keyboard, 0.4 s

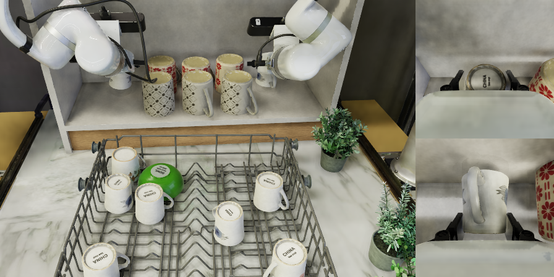R 180 435 955, -8 42 90, -100 0 -9, 55. L -239 430 916, -7 50 86, 100 0 8, 57. Camera 601, 1 59 80, 100 -1 0

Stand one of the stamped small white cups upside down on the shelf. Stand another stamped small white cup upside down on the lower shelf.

R> f13 w2 x4 L> f15 w5 x4
